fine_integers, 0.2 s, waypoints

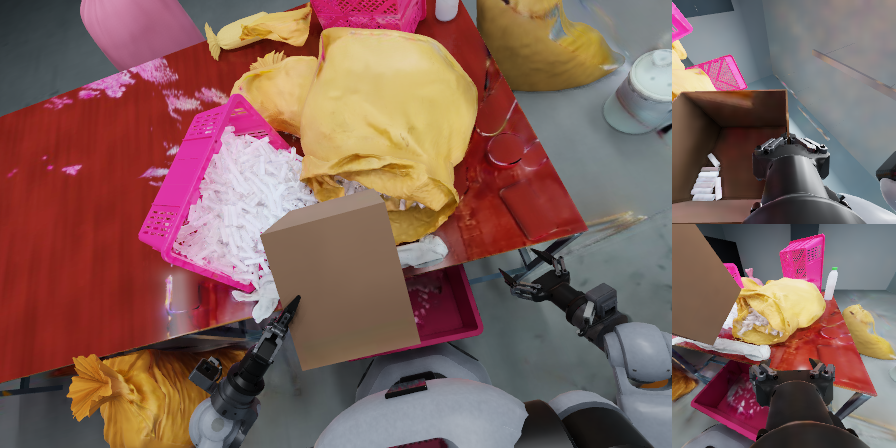R 304 -316 152, 79 25 -56, 29 -96 -3, 90. L 287 144 448, 57 -76 31, -51 -3 86, 5. Camera 158 -30 1056, 37 12 -92, -22 -95 -21
30425,-31551,15151,-26145,-3647,-13871,8980,28664,14444,44845,12993,1339,9322,530

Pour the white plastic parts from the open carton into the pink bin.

30425,-31551,15151,-26145,-3647,-13871,8980,28367,14022,45160,12826,1355,9109,24
